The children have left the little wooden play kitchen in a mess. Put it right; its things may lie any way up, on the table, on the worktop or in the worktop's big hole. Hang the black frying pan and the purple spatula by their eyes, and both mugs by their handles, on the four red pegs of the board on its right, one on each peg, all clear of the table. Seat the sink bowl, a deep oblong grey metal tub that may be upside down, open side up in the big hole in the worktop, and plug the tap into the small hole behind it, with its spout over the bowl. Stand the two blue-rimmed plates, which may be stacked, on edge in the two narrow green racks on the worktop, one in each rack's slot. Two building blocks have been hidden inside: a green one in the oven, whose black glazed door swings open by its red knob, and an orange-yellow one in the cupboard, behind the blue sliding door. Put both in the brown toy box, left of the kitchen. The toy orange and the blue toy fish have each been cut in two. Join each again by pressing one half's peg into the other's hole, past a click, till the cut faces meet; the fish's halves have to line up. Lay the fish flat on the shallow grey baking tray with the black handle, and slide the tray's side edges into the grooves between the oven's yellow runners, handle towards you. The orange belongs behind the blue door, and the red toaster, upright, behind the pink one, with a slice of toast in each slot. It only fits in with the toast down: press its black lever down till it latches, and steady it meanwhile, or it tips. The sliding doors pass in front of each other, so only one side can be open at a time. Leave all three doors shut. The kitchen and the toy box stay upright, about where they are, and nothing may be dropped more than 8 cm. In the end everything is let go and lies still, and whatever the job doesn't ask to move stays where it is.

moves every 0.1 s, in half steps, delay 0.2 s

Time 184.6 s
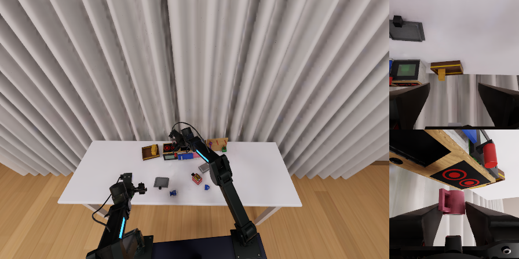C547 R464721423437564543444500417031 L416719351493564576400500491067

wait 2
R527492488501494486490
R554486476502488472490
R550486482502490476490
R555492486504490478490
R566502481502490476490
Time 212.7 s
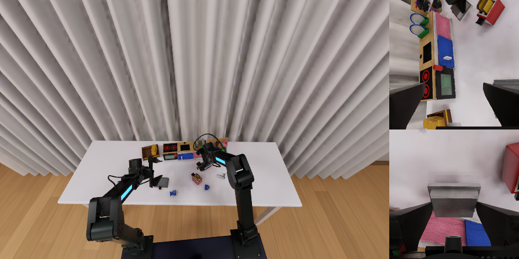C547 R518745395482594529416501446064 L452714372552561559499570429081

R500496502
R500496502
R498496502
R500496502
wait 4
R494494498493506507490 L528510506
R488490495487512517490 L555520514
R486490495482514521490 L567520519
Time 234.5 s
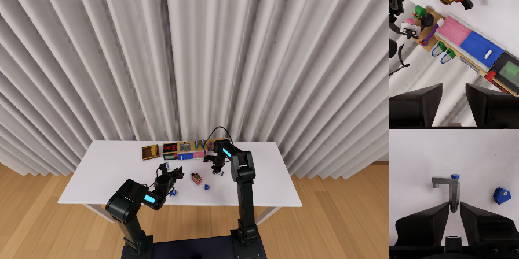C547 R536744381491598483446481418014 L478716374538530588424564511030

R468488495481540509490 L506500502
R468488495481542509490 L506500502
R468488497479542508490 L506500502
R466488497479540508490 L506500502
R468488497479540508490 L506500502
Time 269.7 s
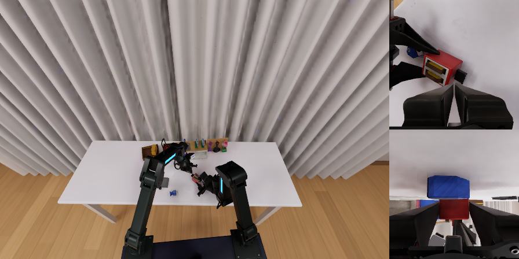C547 R506751370437550560431499428042 L494742377544589486419546536000

R502476502 L456464478518486497500
R500466502 L446456476520484500500
R497460508 L443458483520484498500
R497460510508502501490 L444464477518486497500
R499460510506502500490 L440466473518488497500
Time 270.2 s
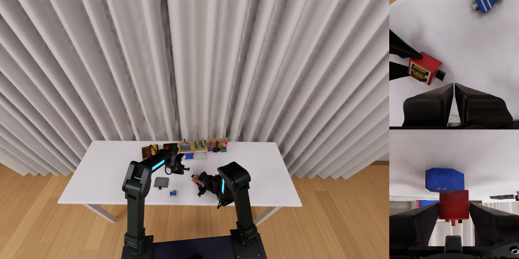C547 R507749368438553558431498428042 L482736374540592504413536533000

R501470510506502500490 L465470483514494495500
R504472520506512502490 L465472485514494495500
R506474529506520502490 L454472478514494497500
R507466537508526503490 L440468473516492497500
R505472533508520503490 L463474483514496497500
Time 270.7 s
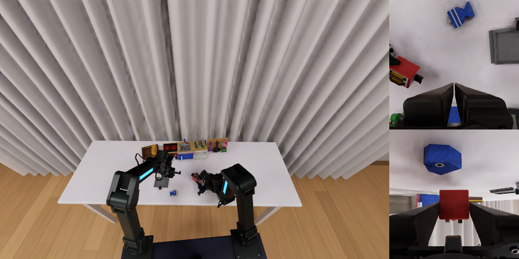C547 R507744369439553559429497429042 L467732369535591522408529527000

R507480537508522503490 L465476481514496497500
R508486545508524503490 L456474476514496497500
R512486551508528503490 L440472473516492497500
R511484541508522503490 L463476483514498495500
R511490543508522503490 L465476483514498495500
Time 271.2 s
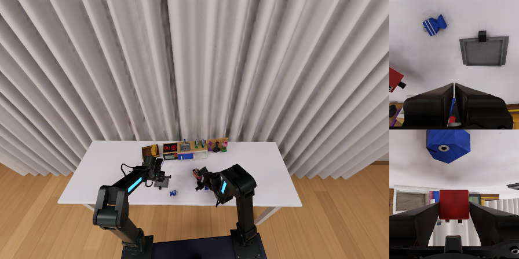C547 R508742375449552568419497441042 L452729363529589535405522521000

R510498549506524502490 L456474478516496497500
R513498557508528503490 L444472473518494497500
R510492545508522503490 L467478481514500495500
R512494545508522503490 L469476483514500495500
R512498553508524503490 L460474479518498495500
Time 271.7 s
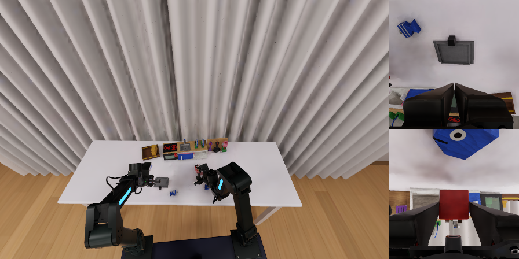C547 R510745383461553575411497455042 L437726359521586546402516514000

R515500557508526503490 L450472476520496498500
R515496543508522503490 L471476486516500497500
R513492537508520503490 L481476488514502497500
R511490537506518502490 L481476488514502495500
R509490535508516501490 L481476490514502495500
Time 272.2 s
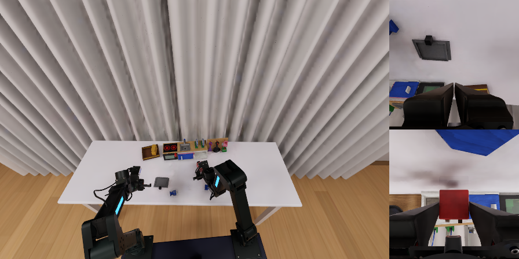C547 R512748391472552581405497469042 L425724354515582556401512509000

R510490529508514501490 L491478493514504495500
R510490525506514500490 L496478496512504495500
R508486525508512501490 L500480498510506495500
R506486523508510501490 L502480498510506495500
R506486521508510501490 L504480498510506495500
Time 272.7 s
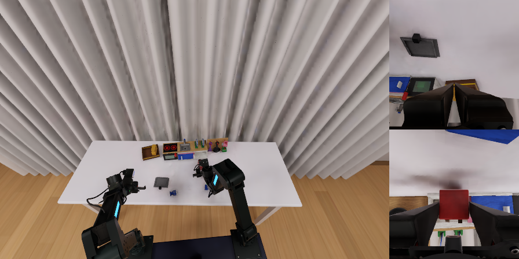C547 R513749395479552583403497477042 L418722351511579561401510505000

R506486523508510503490 L504480498510504495500
R506486523508510503490 L504480498510504495500
R507486519508508501490 L508482501510506495500
R507484515508506501490 L512484503509508493500
R505484512508506501490 L516484505507508493500
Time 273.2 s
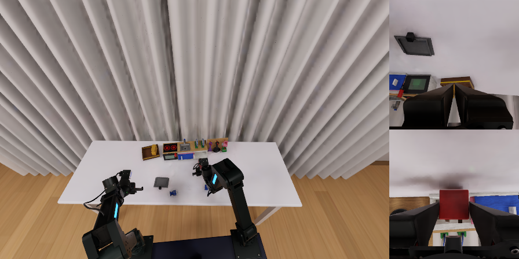C547 R513750397482552583402496481042 L414721350509577563400509504000

R505484514508504501490 L518484505507508493500
R505484514508504501490 L518482505506506494500
R503486510506504500490 L518482505506506494500
R504490506 L512486503504504494500
R502494504 L508492501
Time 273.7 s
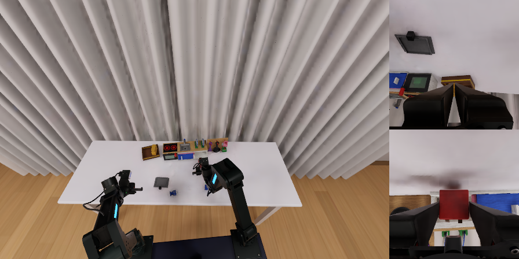C547 R514749398482551584402496482042 L414721350510576564401509505000

R500496504 L504496500
R500496502
hold
hold
hold
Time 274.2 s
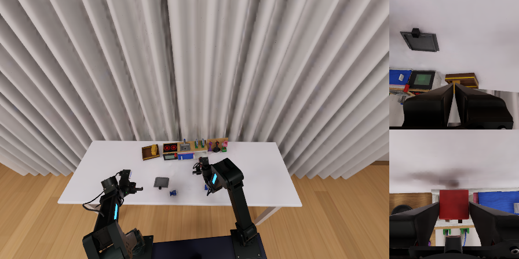C547 R514748399484549585401497483042 L416719350513575565401512507000

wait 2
R501498508
R503496516
R498498528
R491504535
R487508537
R489512535
R489512535
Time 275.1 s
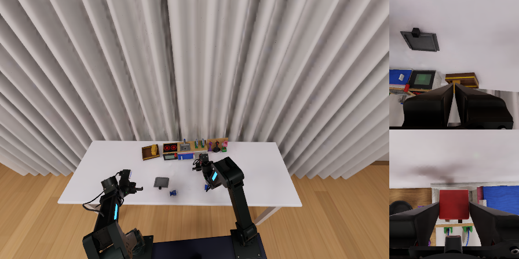C547 R514746405485548586401497484042 L416719350513575565401512507000

R491510535
R491510535
R491510535
R492512521
R493512515
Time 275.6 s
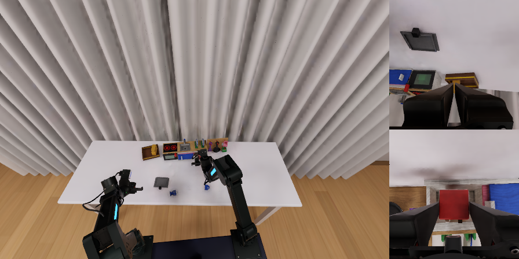C547 R512746415485548586401497484042 L416719350513575565401512507000

R491510515
R493508517
R493508515
R495510508
R496512506
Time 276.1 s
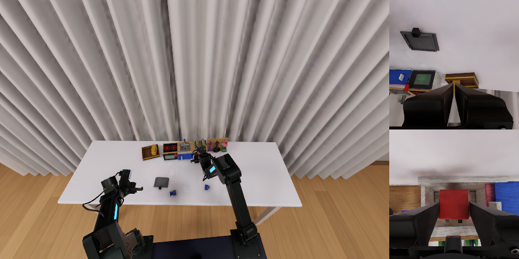C547 R511747420485549586401497484042 L416719350513575565401512507000

R495512510
R495512514
R493512509
R496512504
R496510500
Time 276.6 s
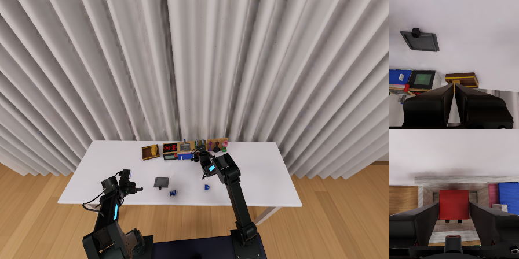C547 R511748423485549586401497484042 L416719350513575565401512507000

R496508498
R496506498
R496506498
R496506500
R498504500
hold
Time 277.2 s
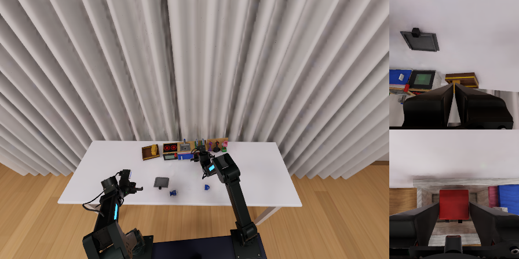C547 R510749423484549585401497484042 L416719350513575565401512507000

hold
hold
R500502500500500500514
R500502500500500500506
hold
R500504498
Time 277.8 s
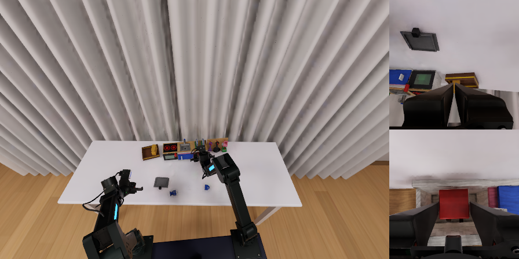C547 R510749423484549586401497483047 L416719350513575565401512507000

R500504498
R500504498
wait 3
R504498476
R510496453
R510488445
R510478449
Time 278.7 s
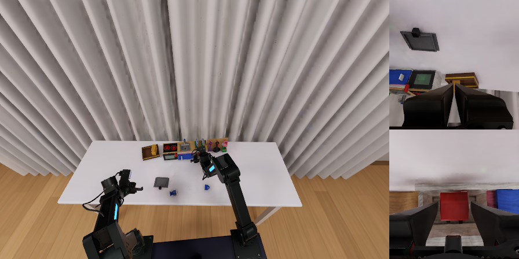C547 R511750420484551585401497483048 L416719350513575565401512507000

R489456457500498500469
R467434461496494498469
R458448477494492498482
R469484485492494497500
R483508493492496495500
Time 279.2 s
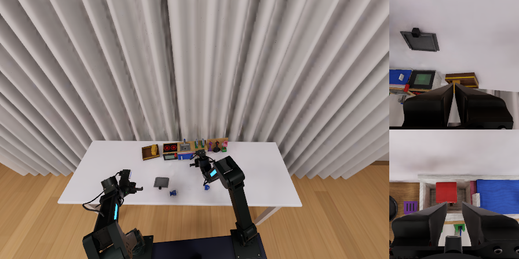C547 R508741409481551584402498479019 L416719350513575565401512507000

R484502497494498498500
R482498499496498498500
R484498497
R486498497498498498500
R486498499498498500500
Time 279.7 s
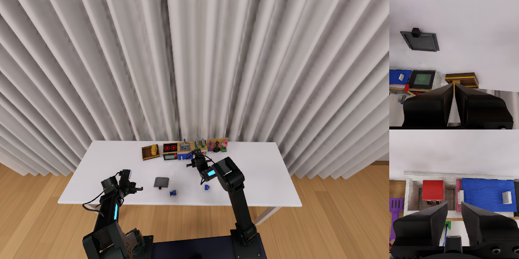C547 R503741407480556580403499476018 L416719350513575565401512507000

R490498501
R494498500
hold
hold
hold
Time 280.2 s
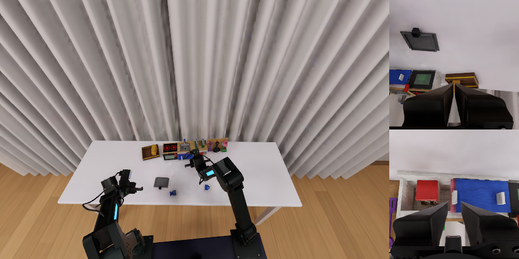C547 R500741407479557579403500474018 L416719350513575565401512507000

R497504510
R495510518
R494516522
R496518524
R499512518
R499508512
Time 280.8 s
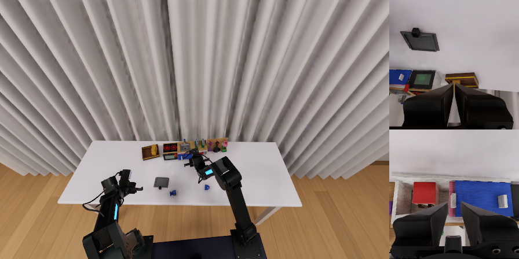C547 R499743410479557579403500475018 L416719350513575565401512507000

R513502509
R528502506
R550500508
R561494511
R569492514
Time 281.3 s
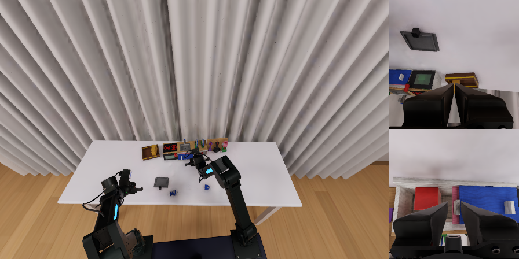C547 R501746411479558579403499475018 L416719350513575565401512507000

R565492511502498498500
R555490510
R531490509
R523490508
R526490506
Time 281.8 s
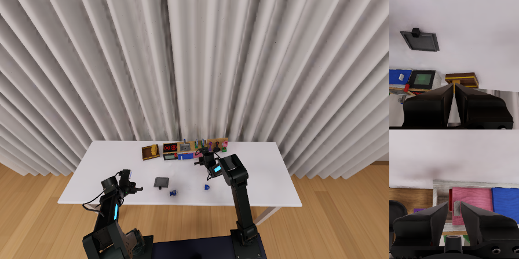C547 R516746413479559578403499475018 L416719350513575565401512507000

R528492506
R528492506
R521492508
R518492505
R518492505
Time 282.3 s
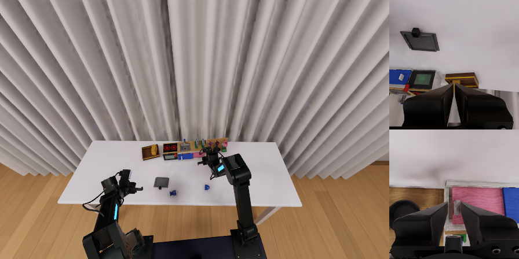C547 R521746414479559578403499474018 L416719350513575565401512507000

R520492506
R518492505
R512492505
R508492505
R506492504
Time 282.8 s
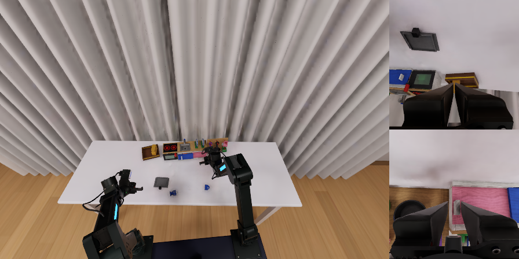C547 R524746414478559578404499474018 L416719350513575565401512507000

R506492504
R504494504
R504494504
R504496504
R504496504
R504496502
R504498502
R504498502
R504498502
R504498502
R504498502
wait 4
R494498500
R488498499
R489494493
R491490485
R492486469
R493484457
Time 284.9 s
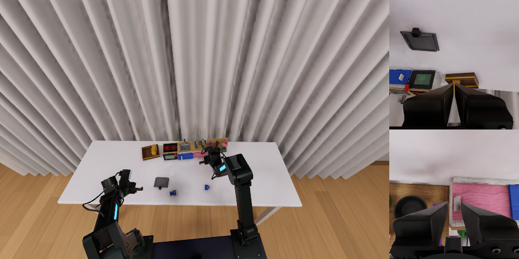C547 R524744414479557580403500474018 L416719350513575565401512507000

R492490449496482502527
R487500443496464502527
R479510436496450504516
R477512434496446504500
R472514430498444504500
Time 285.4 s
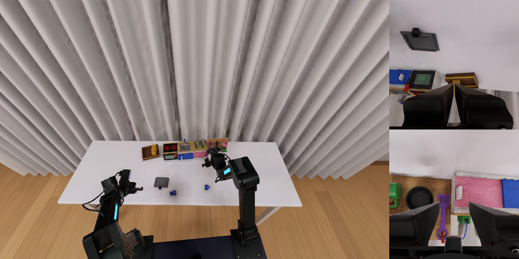C547 R527739407477556580404501471042 L416719350513575565401512507000

R472516428498444504500
R474518424498444506500
R476518422498444506500
R474522418496444506500
R475524416496444506500
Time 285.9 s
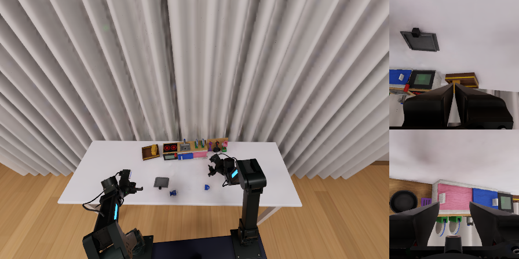C547 R528741394449555566421501438044 L416719350513575565401512507000

R475526414495444508500
R477526410495444508500
R477526408493444507500
R479524408493446509500
R478514430493462509500
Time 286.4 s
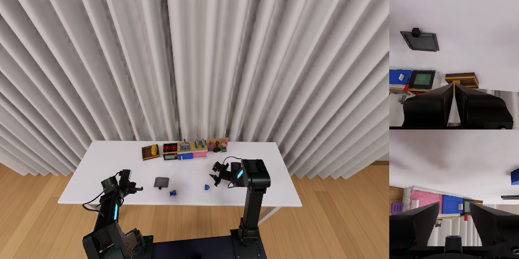C547 R528745381430554546447503415044 L416719350513575565401512507000

R477510434493466511500
R479506438495464512500
R481506434493464511500
R480502446491474511500
R478498450491478513500
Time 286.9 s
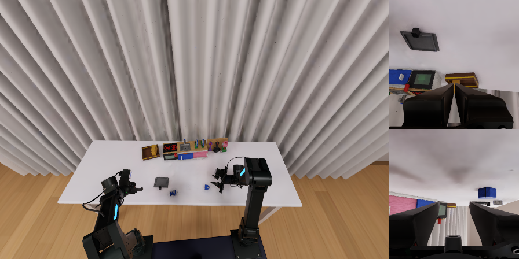C547 R528749370421555527470504405044 L416719350513575565401512507000

R480496454493480513500
R480494454491480513500
R481494456491482513500
R479492458491482515500
R481492458491484515500
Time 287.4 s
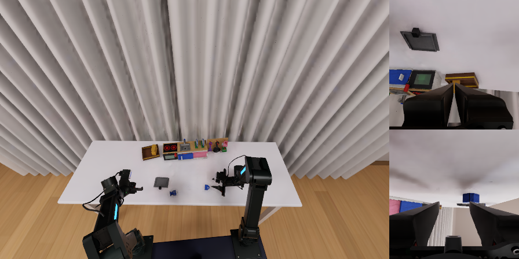C547 R528751365419556517483505402044 L416719350513575565401512507000

R479490460491486515500
R481490466491490513500
R480488472489492513500
R480488476489496513500
R480488476489496513500
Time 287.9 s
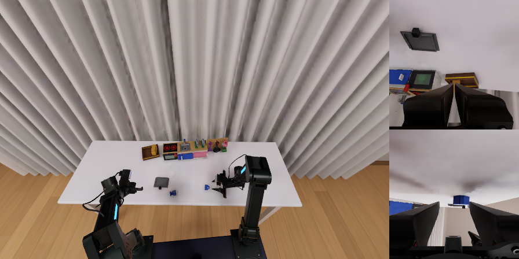C547 R529752362417555511490505401044 L416719350513575565401512507000

R480488476489496513500
R480488478489498513500
R483490483493498511500
R491492489495498508500
R496496496
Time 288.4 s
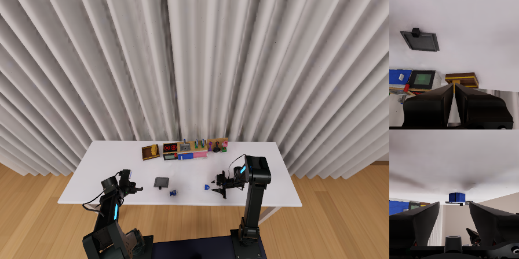C547 R527751360415552508492502400044 L416719350513575565401512507000

R498498496
hold
hold
hold
R484508503
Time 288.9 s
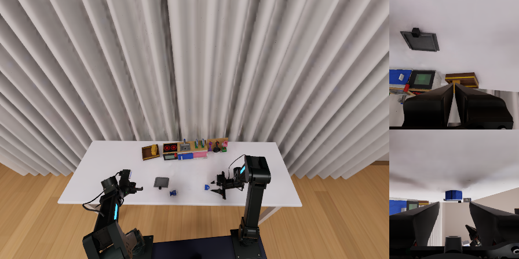C547 R526750359414550506492499400044 L416719350513575565401512507000

R468518503
R459524505
R461524509
R473516510
R485510507
R498506506500504498492
